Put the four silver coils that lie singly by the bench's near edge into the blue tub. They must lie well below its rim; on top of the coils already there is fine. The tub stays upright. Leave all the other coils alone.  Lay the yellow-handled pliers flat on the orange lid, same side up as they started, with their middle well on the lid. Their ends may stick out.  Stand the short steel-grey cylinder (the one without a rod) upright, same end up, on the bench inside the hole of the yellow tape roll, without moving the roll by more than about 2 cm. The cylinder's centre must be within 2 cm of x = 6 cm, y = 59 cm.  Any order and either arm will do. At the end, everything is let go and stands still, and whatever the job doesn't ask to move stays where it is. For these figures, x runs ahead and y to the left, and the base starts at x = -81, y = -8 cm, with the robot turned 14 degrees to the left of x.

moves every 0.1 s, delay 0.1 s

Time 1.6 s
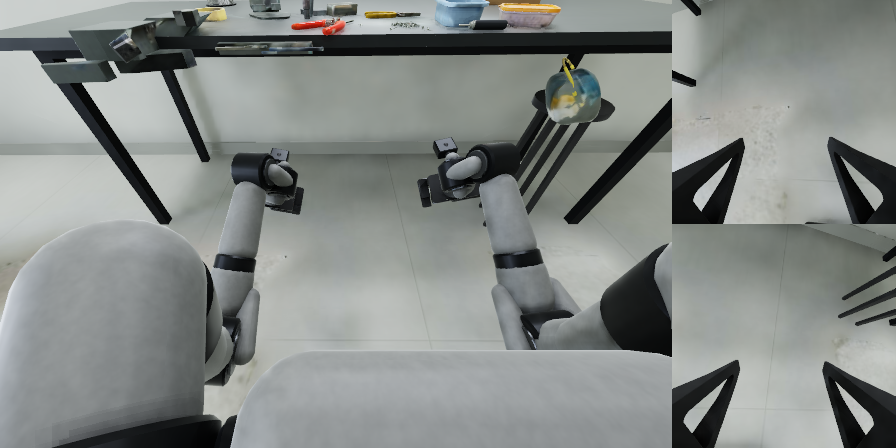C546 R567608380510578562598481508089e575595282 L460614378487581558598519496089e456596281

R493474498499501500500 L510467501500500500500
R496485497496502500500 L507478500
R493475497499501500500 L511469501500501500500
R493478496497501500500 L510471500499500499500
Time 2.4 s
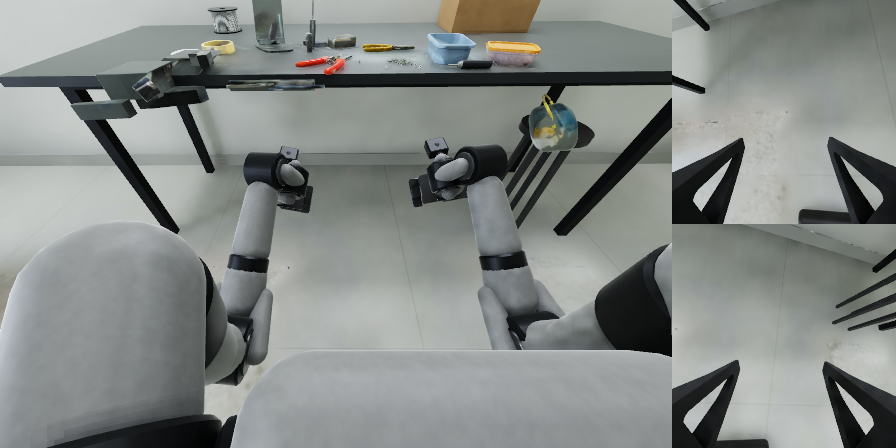C546 R561607381509577563598481508089e570595283 L464612379487580559598519496089e460596281

R496485496495502500500 L507478499
R494475498499501500500 L510469500500500500500
R493477496496501500500 L511472499499500500500
R490463499502499500500 L514458502503501499500
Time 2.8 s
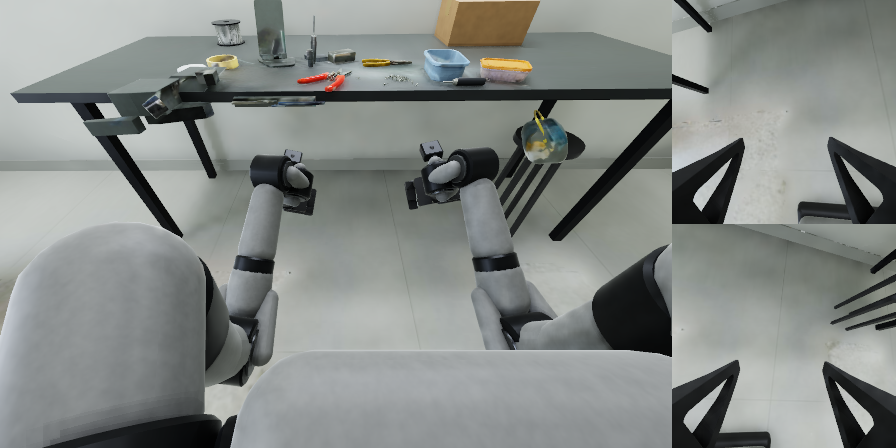C546 R556610382510578562598482507089e564597284 L464615382488580558598519494089e457597285

R494473498499501500500 L510467500499499500500
R495483497496502500500 L508478499
R500475498498501500500 L505469499500501499500
R499478496496501500500 L503472499499500499500
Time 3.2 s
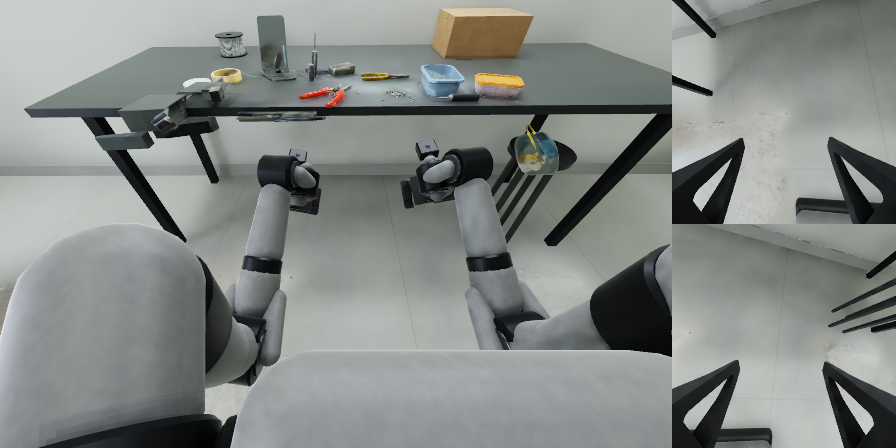C547 R558611379511578562598482505089e565598280 L470616379488580558598519494089e463598282

R500463499501500500500 L504458502503501499500
R499472497497501500500 L503467501499500500500
R500463499501500500500 L502457502503501500500
R500474498498500500500 L503468500498500500500
